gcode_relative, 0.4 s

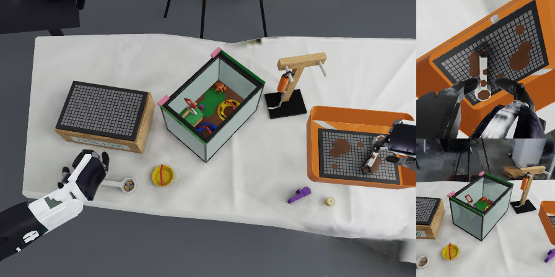R 428 -395 66, 14 13 -98, 45 88 18, 24, tips 20 3 148, 13 50 146, 0 30 93, -13 21 91, -33 33 92. L 336 301 37, 51 31 -80, 53 -85 1, 79, tips 18 -21 148, 28 80 137, 28 31 78, 40 30 74, 52 31 72. Camera 143 -19 770, 37 5 -93, 12 -99 0

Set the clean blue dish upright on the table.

T1 G91 G1 X0.0 Y0.0 Z0.0 A0.0 B0.0 C0.0 S30.0
T2 G91 G1 X3.8 Y2.3 Z-5.2 A0.0 B0.0 C0.0 S76.4
